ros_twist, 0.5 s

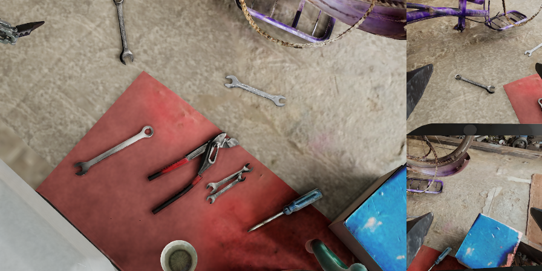R 428 -459 531, 76 30 -57, 38 -93 2, 101. L 309 343 390, 81 -19 -56, -26 -97 -4, 101. Camera 162 -209 1362, 17 15 -97, 66 -75 0

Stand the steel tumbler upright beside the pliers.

right_twist: {linear: {x: -0.078, y: 0.077, z: -0.042}, angular: {x: -0.13, y: -0.23, z: 0.27}}
right_gripper: {position: 0.101}
left_twist: {linear: {x: 0.024, y: -0.030, z: -0.033}, angular: {x: 0.22, y: -0.19, z: -0.25}}
left_gripper: {position: 0.032}
